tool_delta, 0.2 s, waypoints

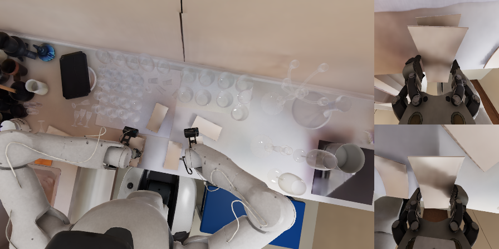R 47 1018 -90, 2 100 1, 99 -2 15, 75. L -278 1028 -91, 2 100 0, 97 -2 -23, 69. Camera 1071, 0 100 5, 100 0 0

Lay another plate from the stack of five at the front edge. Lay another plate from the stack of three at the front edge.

R471479508502499524475 L502441502502501496481
